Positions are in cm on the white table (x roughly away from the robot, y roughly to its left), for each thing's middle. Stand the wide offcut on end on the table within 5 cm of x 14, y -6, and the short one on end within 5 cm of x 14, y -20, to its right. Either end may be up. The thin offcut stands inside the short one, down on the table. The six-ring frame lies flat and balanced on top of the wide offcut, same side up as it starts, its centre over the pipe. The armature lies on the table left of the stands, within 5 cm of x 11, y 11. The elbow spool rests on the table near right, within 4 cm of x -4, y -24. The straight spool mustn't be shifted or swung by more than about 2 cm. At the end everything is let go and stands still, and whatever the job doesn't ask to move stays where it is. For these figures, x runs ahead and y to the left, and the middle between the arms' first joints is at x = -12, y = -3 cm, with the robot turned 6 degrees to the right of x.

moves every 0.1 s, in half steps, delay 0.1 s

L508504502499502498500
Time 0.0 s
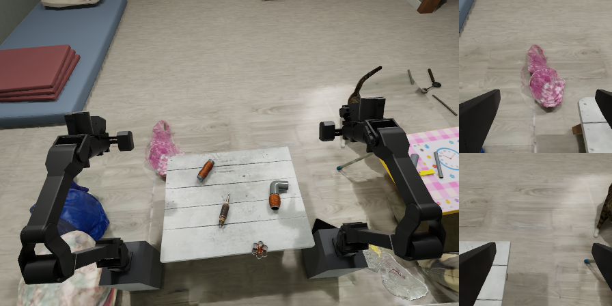C555 R592658389493567574600500510086 L395659380494567574600502507086

L530514508494504494500
L560528516487510489500
L592540519479514484500
L620552516472518484500
L646562505465520483500
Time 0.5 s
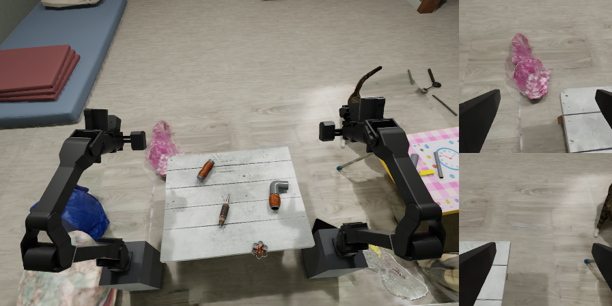C555 R592658389493567574600500510086 L409666383504575566600495499086

L665574490460520486500
L678580468457520490500
L683586445457518497500
L678588420457518502500
L666592399459516510500
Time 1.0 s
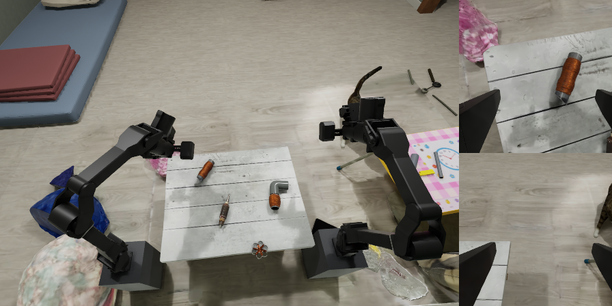C555 R592658389493567574600500510086 L451685375519592535598485486086

L651588385462516515500
L628584375467514519500
L603576375473512521500
L580568382479510519500
L559554399485508518500
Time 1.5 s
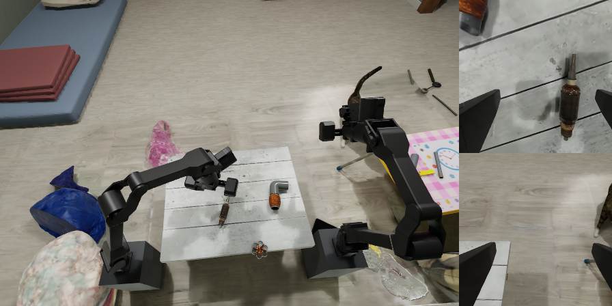C555 R592658389493567574600500510086 L484706345506600506597495477086

L539540424490504515500
L522524455495502507500
L509508483
hold
hold
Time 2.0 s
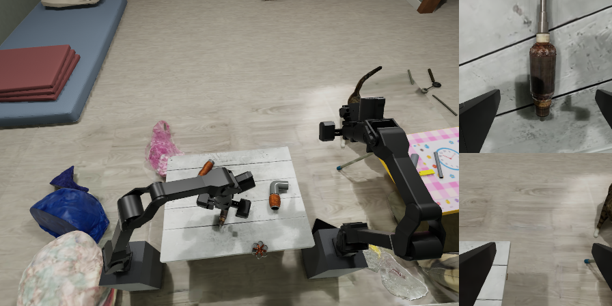C555 R592658389493567574600500510086 L491713331498600500597502474086

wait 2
L499508503500500500492
L499516505500498500492
L500518507500498500487
L499518505500498500485
L500514504500498500485
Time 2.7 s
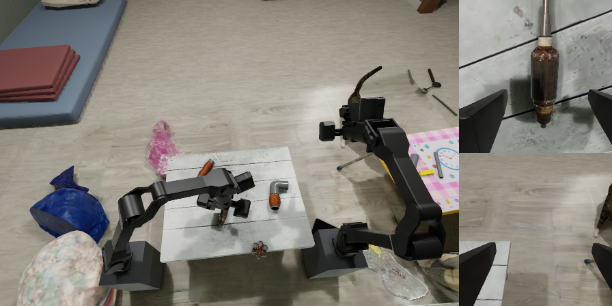C555 R592658389493567574600500510086 L490716332498600500597502475064

L499516503500498500496
L498514501500500500492
L498512501500500500492
L500510500
L501510502
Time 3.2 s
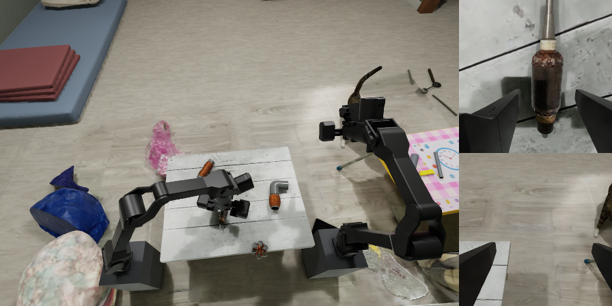C555 R592658389493567574600500510086 L490719332498600500597502475044

L501510502499498503506
L498510501
L498508501
L500510500
L500510500
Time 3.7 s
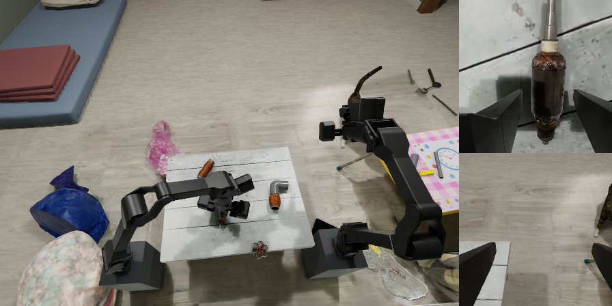C555 R592658389493567574600500510086 L490721333497600499597502476046

L500510500
L498510501
L501510502
L500508500
L500504500500500500492
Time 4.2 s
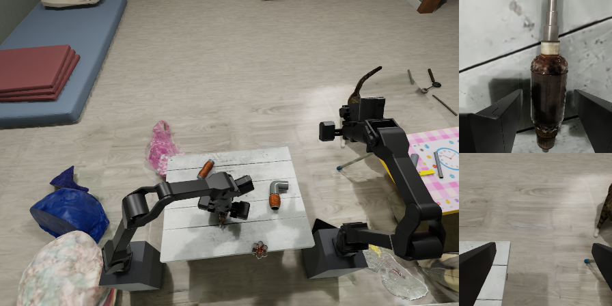C555 R592658389493567574600500510086 L490723333497600499597502476046

L498502501502500499492
L500500500502500499485
L499502498500500500485
L500500500500500500485
L500500500500500500485
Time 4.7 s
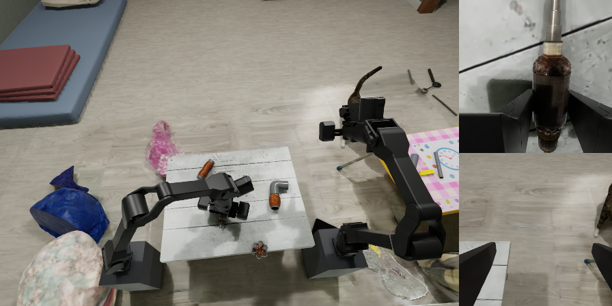C555 R592658389493567574600500510086 L490724333497600500597502476027

L500500500500500500485
L500500500500500500492
L501500502500500500492
L500500500500500500492
hold
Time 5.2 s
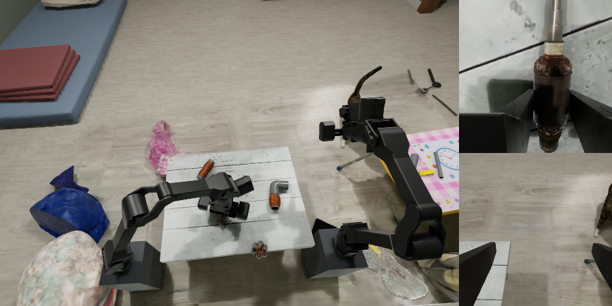C555 R592658389493567574600500510086 L490724333497600500597503476026

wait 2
L500492500
L500484500
L503476501
L500472500
L501468502
L503466501
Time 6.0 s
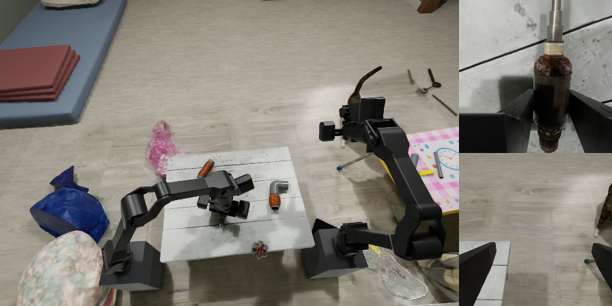C555 R592658389493567574600500510086 L490720333497600500597503476026

L503478501
L501492502
hold
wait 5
L488500507499490498490
L452502528499464498490
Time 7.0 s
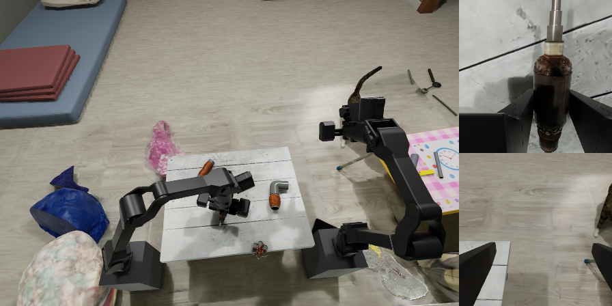C555 R592658389493567574600500510086 L489717333497600500597502477026

L405508548498434501490
L376512553498414501490
L367518542498410501490
L383520526500420500490
L422512513500446500490
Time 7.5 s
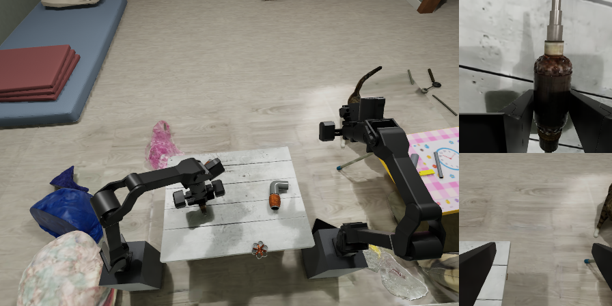C555 R592658389493567574600500510086 L465719343498600498593503537026

L468506505500478500490
L493502500
hold
hold
hold
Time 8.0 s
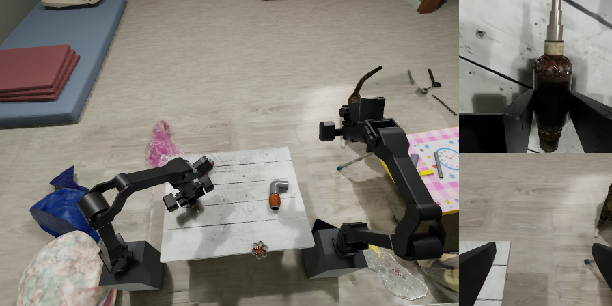C555 R592658389493567574600500510086 L458720344498600499585503552026

hold
L500504500
L500508500
L500510500
L500510500
L500508500
L500506500
L500508500
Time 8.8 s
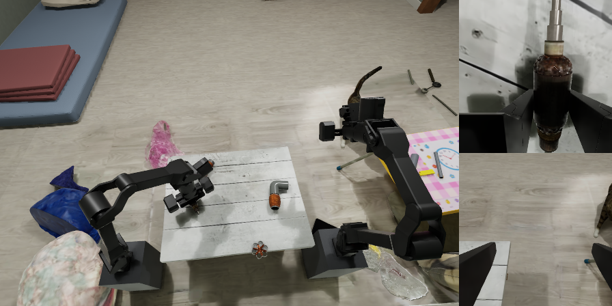C555 R592658389493567574600500510086 L458721344498600499585503552026

L500510500
L500508500
L500508500
L500510500
L500508500
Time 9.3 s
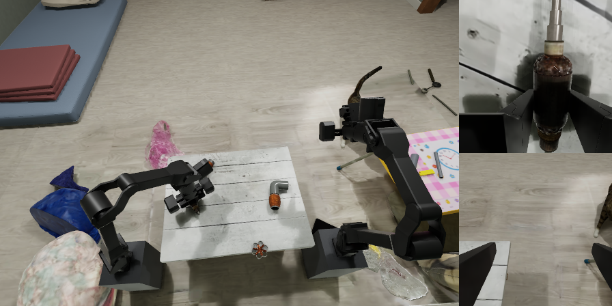C555 R592658389493567574600500510086 L458723344498600499585503552026

L500502500
hold
hold
L500500500500500500515
L500500500500500500515
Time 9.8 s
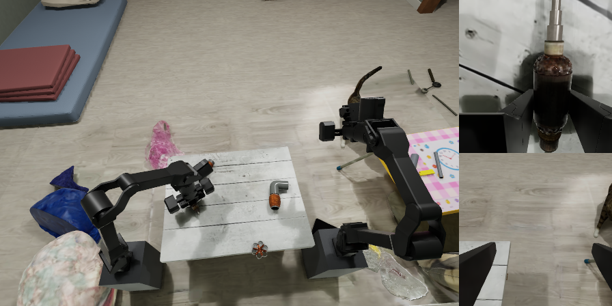C555 R592658389493567574600500510086 L458724344498600499585503552027

L500500500500500500520
L500498500500500500505
L496490498500500500522
L495482496500500500517
L493478495500500500513
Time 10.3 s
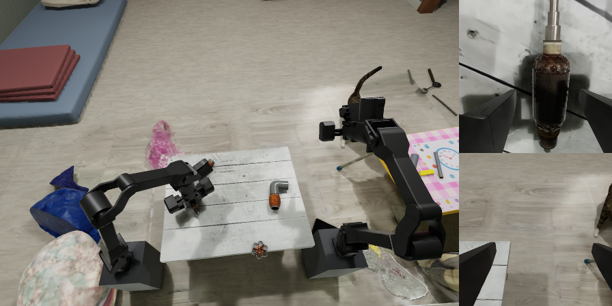C555 R592658389493567574600500510086 L458723344498600499585502552063

L493478495
L492478493
L493476492
L491476492
L491474492
